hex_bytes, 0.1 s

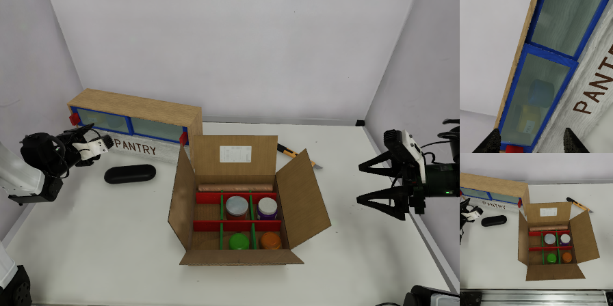R 269 404 367, -85 42 32, -35 0 -93, 85. L -386 529 657, 32 9 94, 30 93 -19, 57. Camera 678, 1 67 74, 100 -2 0

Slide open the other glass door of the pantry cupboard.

80080080080080080017B7737D67EA85A7B28AC629
